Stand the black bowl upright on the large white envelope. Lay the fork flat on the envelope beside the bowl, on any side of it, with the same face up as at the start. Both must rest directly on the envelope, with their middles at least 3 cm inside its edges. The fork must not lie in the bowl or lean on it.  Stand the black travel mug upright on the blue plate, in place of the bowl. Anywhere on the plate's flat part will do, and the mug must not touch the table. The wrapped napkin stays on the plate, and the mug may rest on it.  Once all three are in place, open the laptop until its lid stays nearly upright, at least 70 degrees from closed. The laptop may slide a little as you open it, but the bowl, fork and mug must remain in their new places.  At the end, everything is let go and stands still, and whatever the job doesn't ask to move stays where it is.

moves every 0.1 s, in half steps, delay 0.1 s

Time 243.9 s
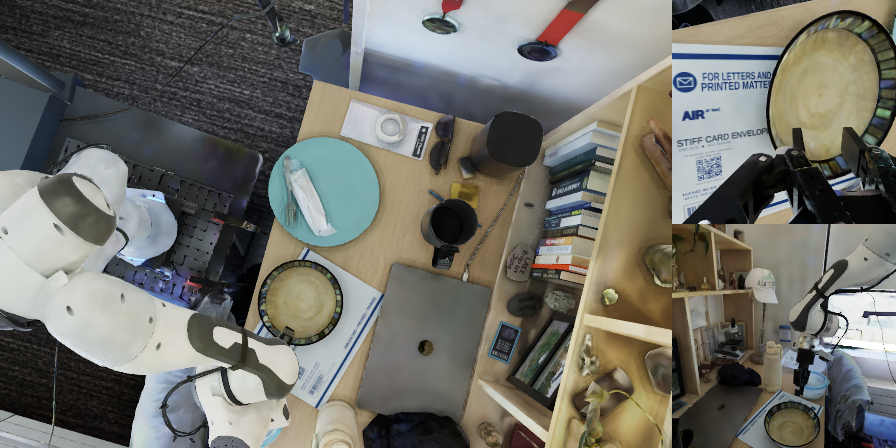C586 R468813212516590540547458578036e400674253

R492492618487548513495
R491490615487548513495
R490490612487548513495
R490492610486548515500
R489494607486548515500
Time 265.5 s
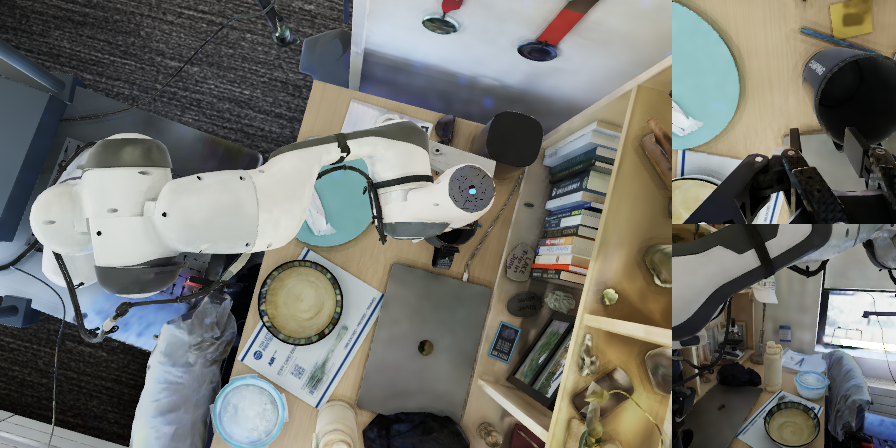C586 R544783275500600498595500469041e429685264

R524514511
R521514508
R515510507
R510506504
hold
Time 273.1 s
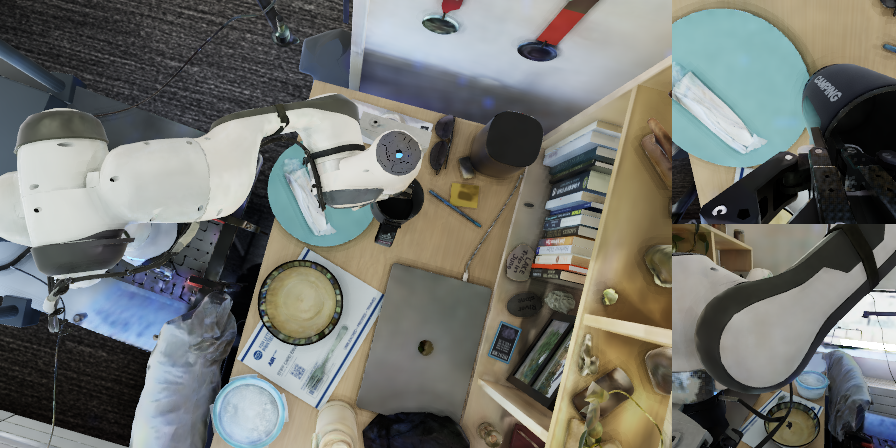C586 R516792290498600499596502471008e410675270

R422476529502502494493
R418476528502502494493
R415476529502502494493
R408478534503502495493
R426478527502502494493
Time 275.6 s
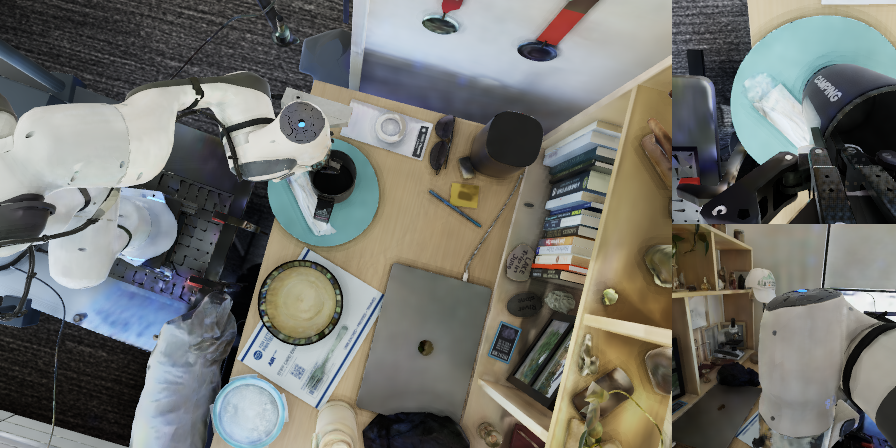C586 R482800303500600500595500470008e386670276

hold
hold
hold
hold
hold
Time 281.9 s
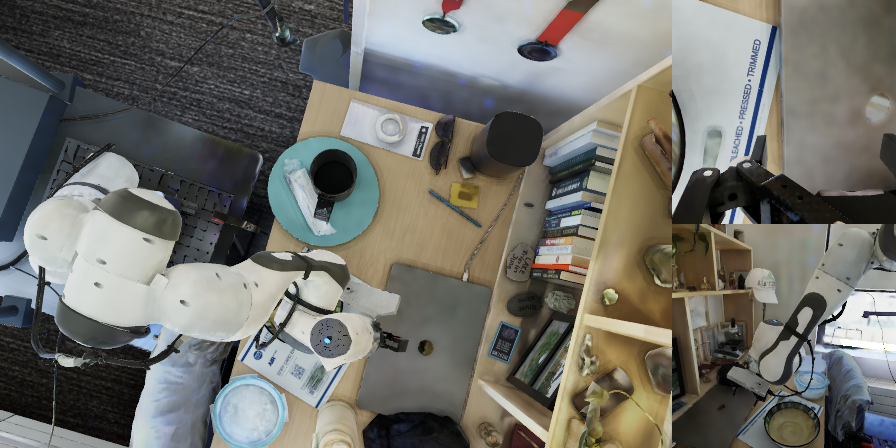C586 R522823209532594491591467475089e425686247

R531566484
R529558492
R527550496
R521536497
R518532497
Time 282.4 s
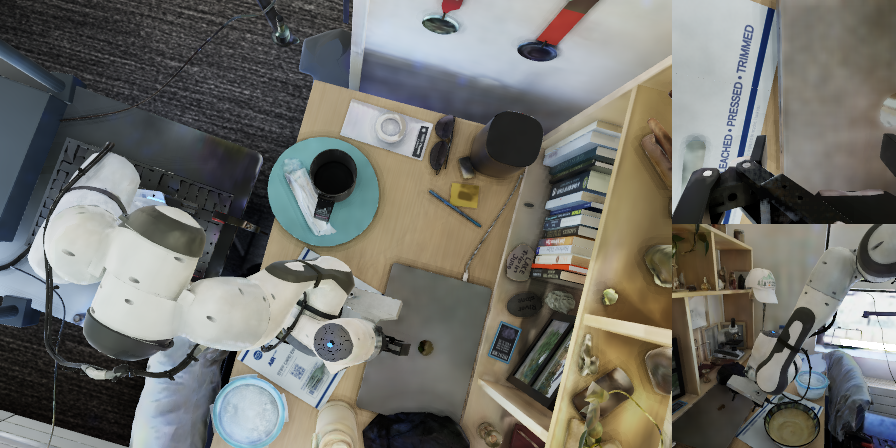C586 R525832206533594491591466475089e431692242

R517530499
R516532501
R514532500
R514532500
R514532500
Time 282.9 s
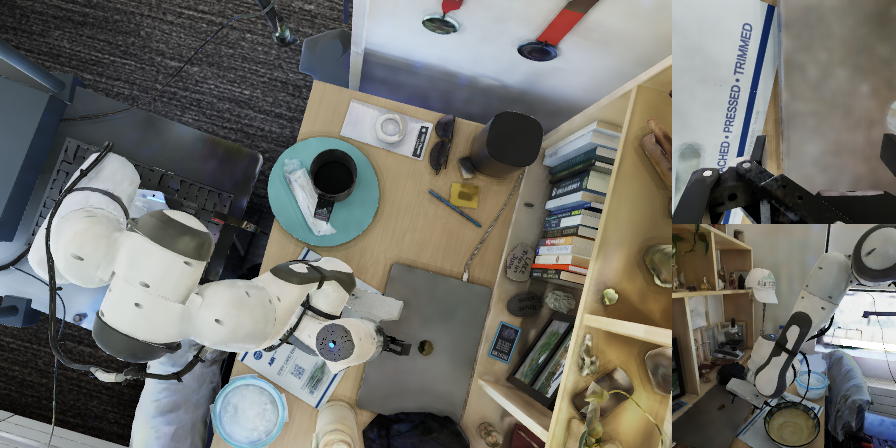C586 R525835206533594491591466475089e433695241

R514526500
R513522501
R512518500
R512516500
R511514502
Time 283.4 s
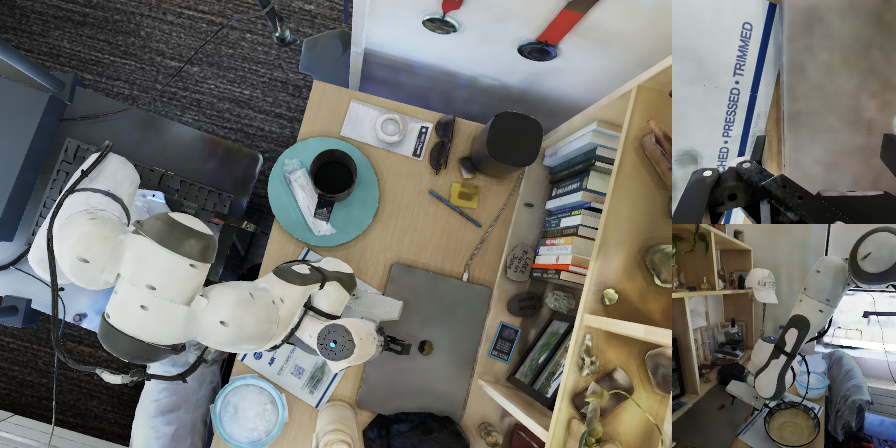C586 R526837206533594491590465475089e434696240

R511514502
R511514502
R508512503
R505506503
R502502504
hold
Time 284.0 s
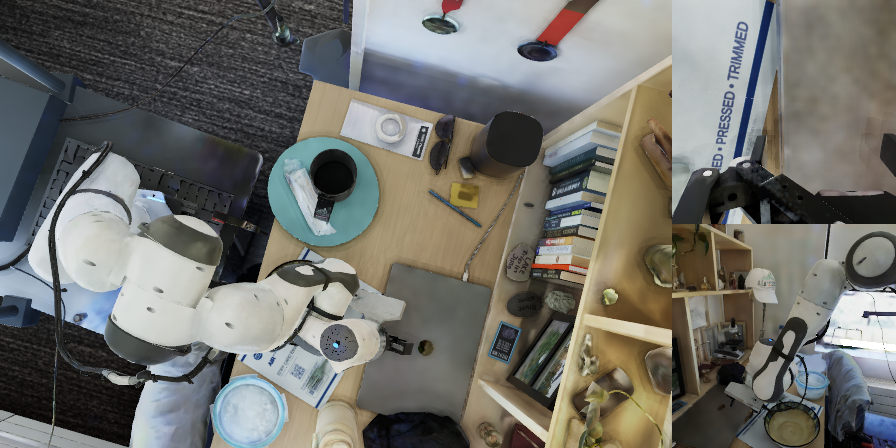C586 R527839206533594491591466475089e436698240

R499496502
R497496501
R496496500
R496496500
R496496500
R496496500
R496496500
R496496500
R496496500
R496496500
R496498500
R496498500
R494500501
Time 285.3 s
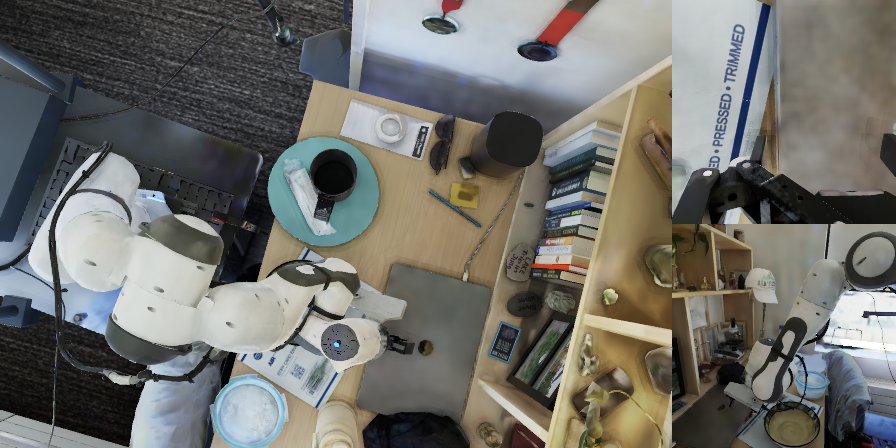C586 R528839206533594491591465476089e436698240

R494500501
R496500502
R496500502
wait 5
R506502499
R509502496
R519502496
R529502492
R540502490
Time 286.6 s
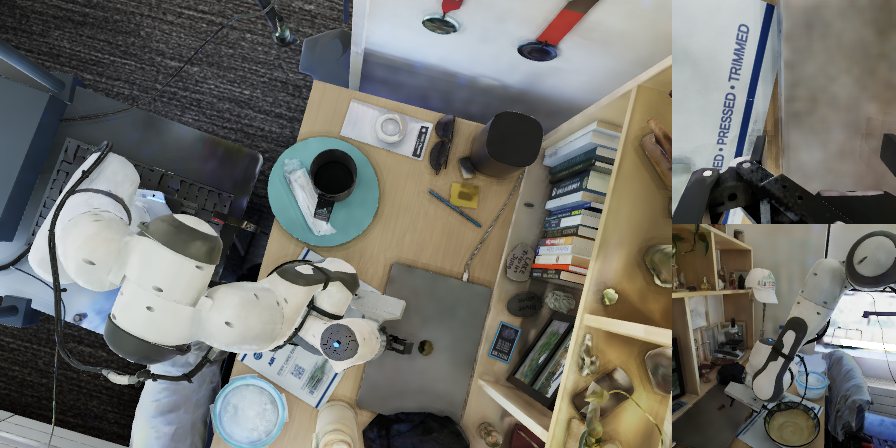C586 R527839206533594491591466476089e435698240

R545504488
R549508486
R549514486
R553516484
R561514482
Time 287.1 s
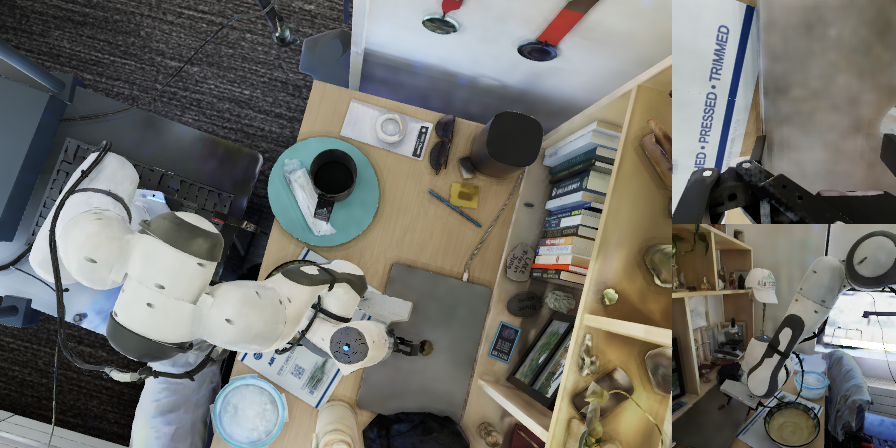C586 R530837206531595492592468476089e436698241

R569506480
R576498477498502492500
R582490476496502491500
R586480476496502488500
R590468474494502487500
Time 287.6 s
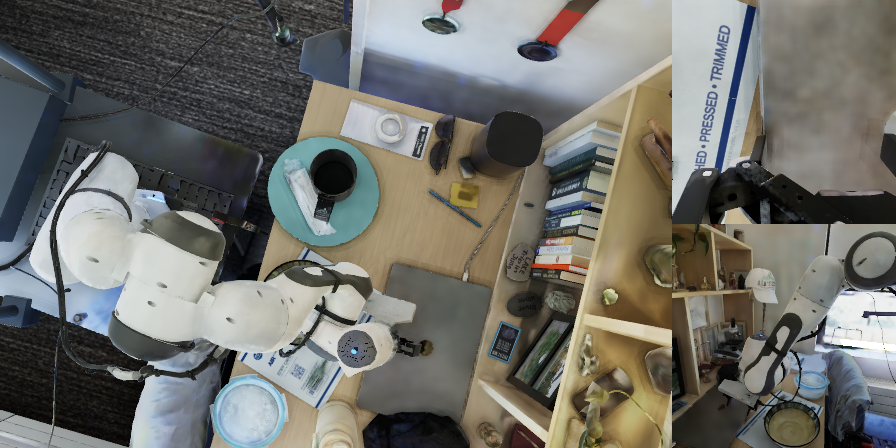C586 R530838206527596494593472476089e436698241

R593456473495502485500
R593442473494502484500
R590430474495502482500
R587422475495502482500
R581416478495502485500
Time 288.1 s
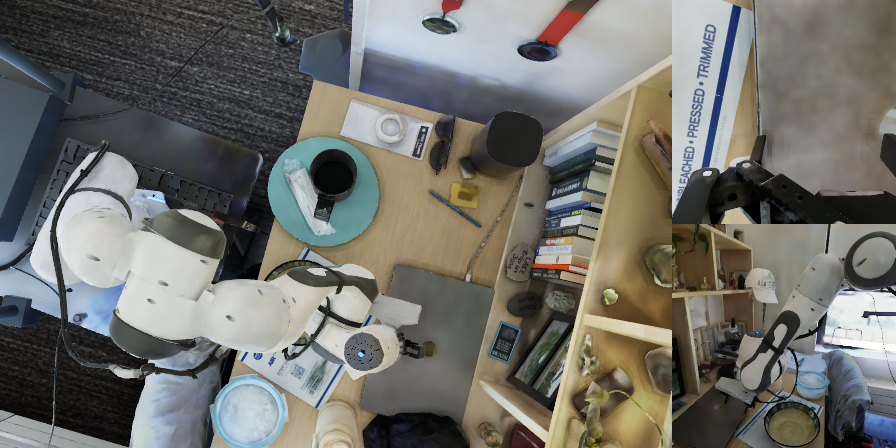C586 R534834204528596493593471476089e437698242

R550432489498502492500
R525450497
R514474500
R510490499
R508500498
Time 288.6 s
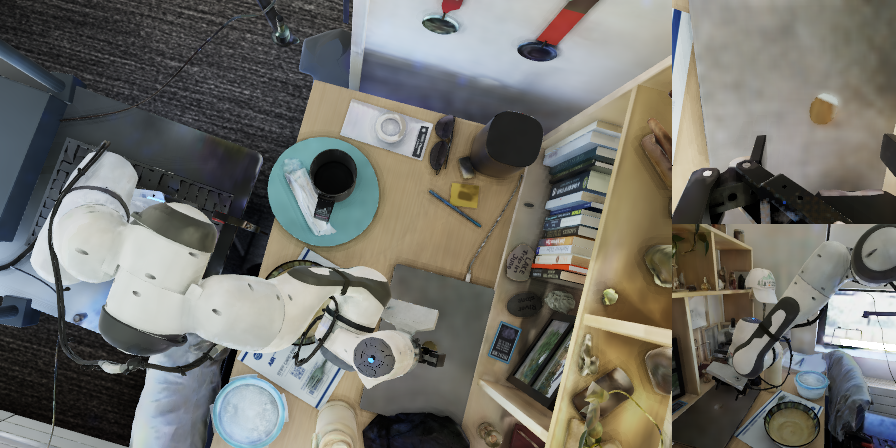C586 R542821202533594491591466477089e434695243

R508506498
R508506498
R508506498
R508506498
R508506498
R508506498
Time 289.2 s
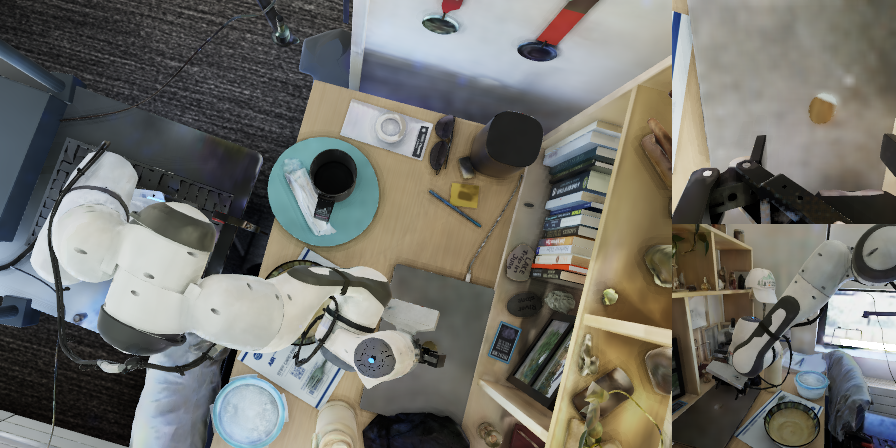C586 R542821202533594491591466476089e434694243

R508506498
R506506499
R503504499
hold
hold
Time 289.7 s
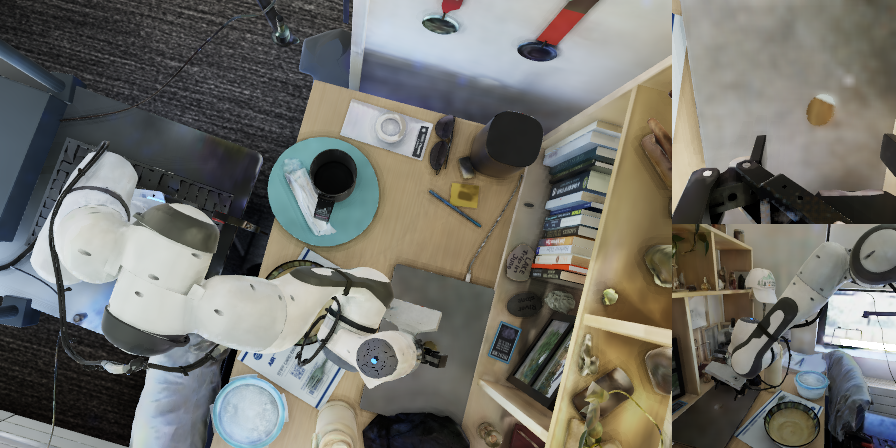C586 R543822202533594491591466476089e435695243

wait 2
R486502503
R474506507
R448514514
R424522518
R413526521
R411524521
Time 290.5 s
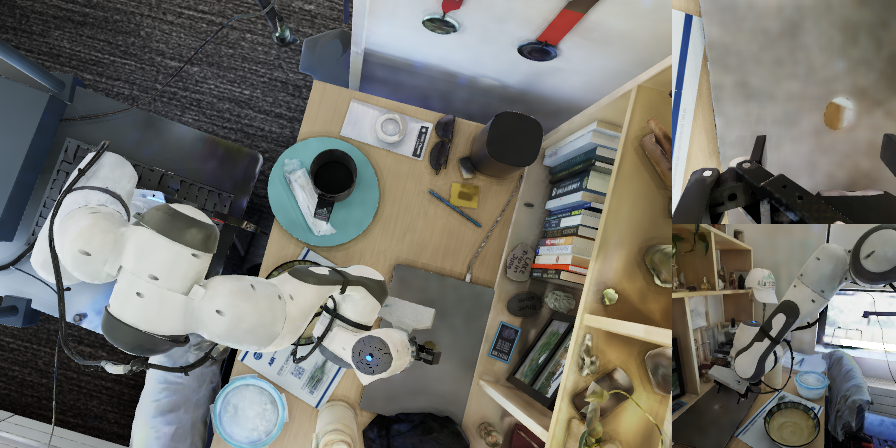C586 R538826203531595492591468475089e435695243

R428512516
R452514512
R470516507498496496500
R481516504499496494500
R489520502499496494500
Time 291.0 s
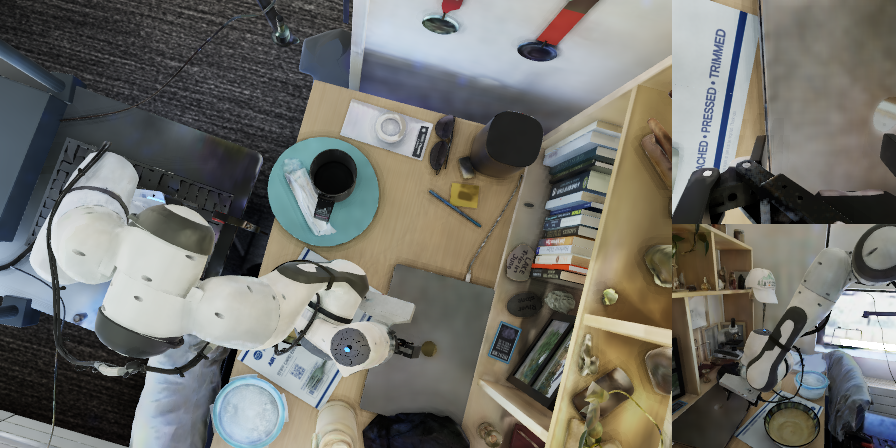C586 R530832206531595492591468474089e434694243

R494522498497496493500
R497524498496496495500
R498522496496496495500
R500520496496496495500
R503518495496496495500
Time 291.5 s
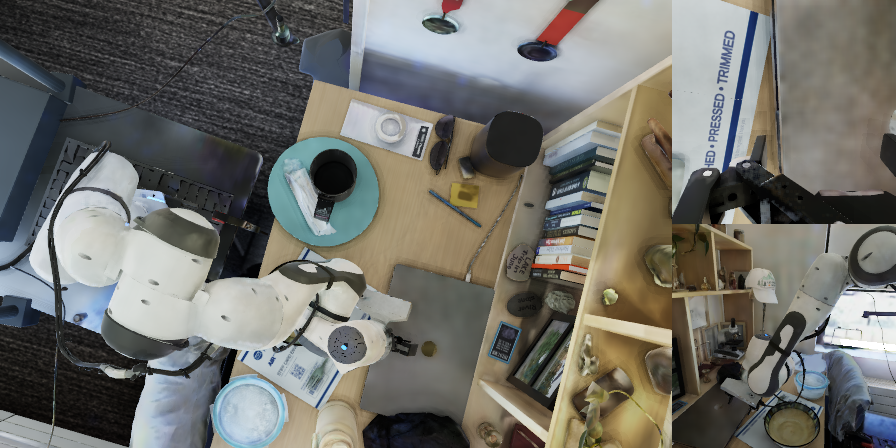C586 R529836206531595492591468473089e435696242

R504518493496496495500
R506514494496496495500
R506508494496496495500
R506502494496496495500
R504500493496494495500
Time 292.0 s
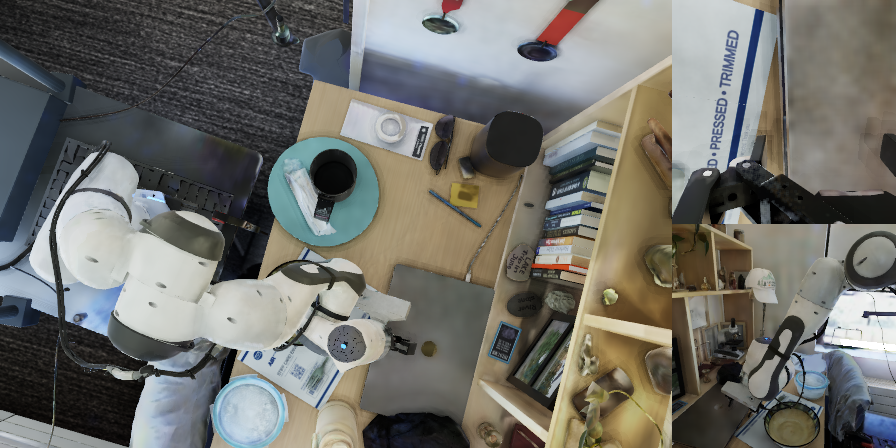C586 R528839206531595492591468473089e436698241

R504498493496494495500
R504498493496496495500
R502500497
hold
hold
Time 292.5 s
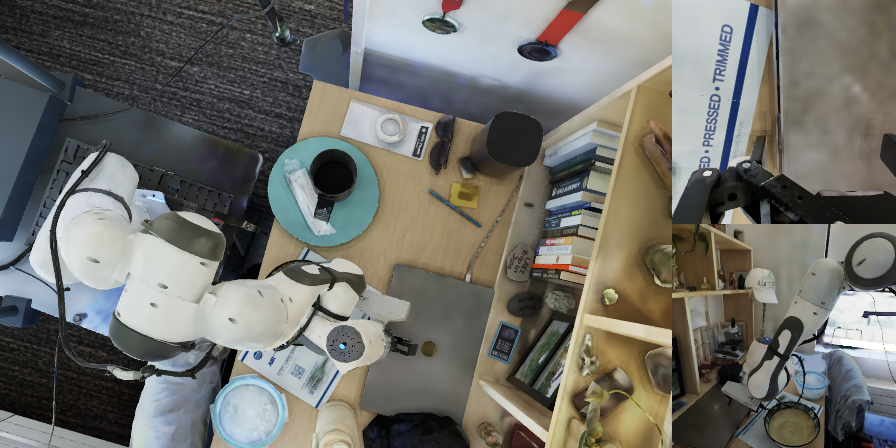C586 R529839205533594491591466475089e437698241

hold
R496498502
R496498502
R496498502
R496498502
R496498502
R497496501
R497496501
R498496499
R498496499
R498496499
R498496499
R498496499
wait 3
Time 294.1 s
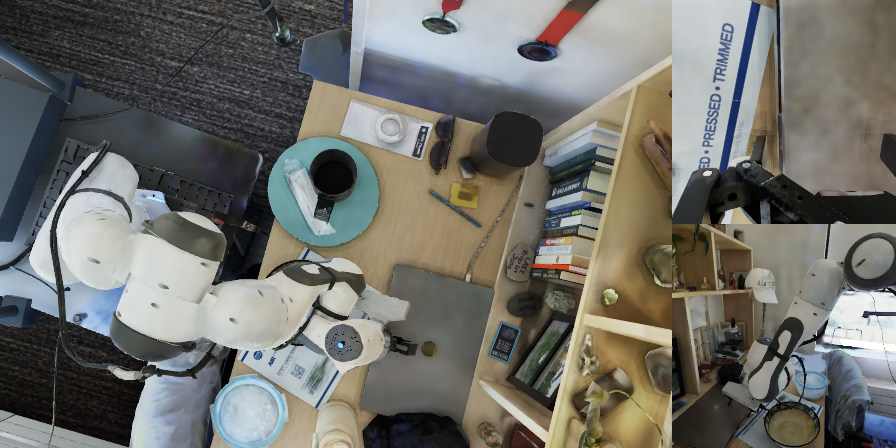C586 R529839206533594491591466476089e437698241

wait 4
R506500502
R510500499
R519500496
R529500492
R537500490
R541504491
R546510491
R549514491
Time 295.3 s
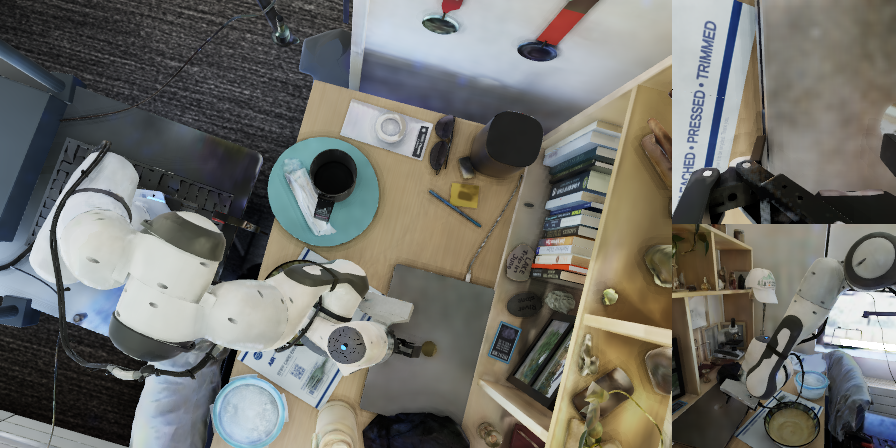C586 R532837205534594491590465476089e437698241

R552510488
R561502486
R566490485
R570480483
R575468483497500493500
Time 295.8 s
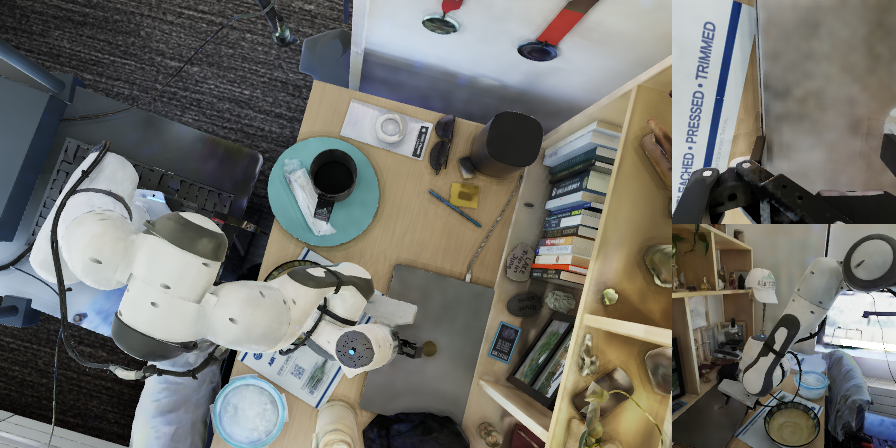C586 R532838205530595493592469475089e437699241

R577456483495500492500
R578442481495500492500
R580428482495500490500
R578416481495502490500
R576408482493502489500
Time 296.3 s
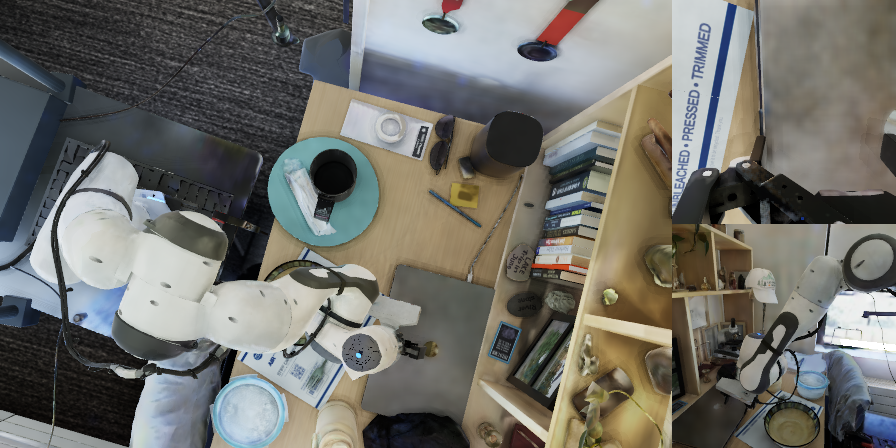C586 R533836205528596494593471476089e437698241

R574404481495502490500
R574400481494502487500
R572414480494502487500
R571430481494502487500
R568444482494502487500
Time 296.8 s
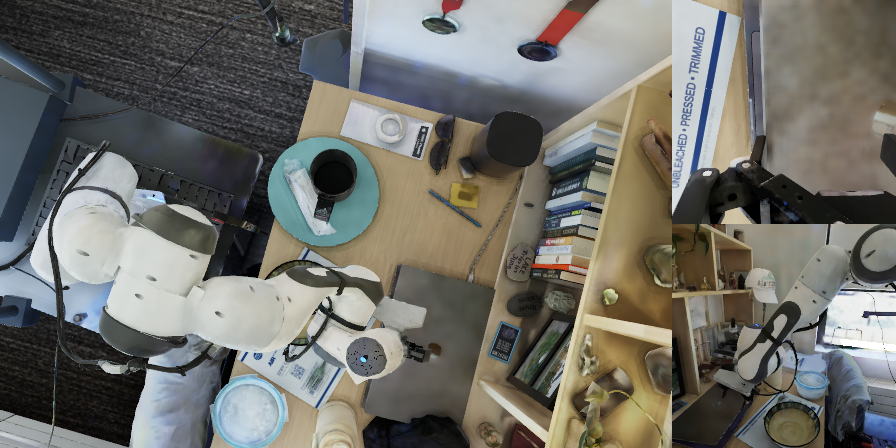C586 R534828204528596494593472476089e434695243

R566454482494502487500
R566458482493502489500
R566458482493502489500
R566458482493502489500
R566458482494502487500
R557468484494502487500
R548478488494502487500
R525488494494502487500
R503498499494502487500
R485506505495502490500
